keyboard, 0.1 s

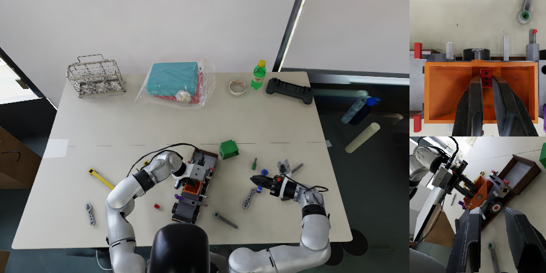R 173 835 295, -88 26 41, 45 74 49, 22. L -28 910 305, 49 86 -15, -31 0 -95, 11. Camera 995, 1 88 48, 100 -1 0

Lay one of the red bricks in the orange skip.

R> x1 L> x11
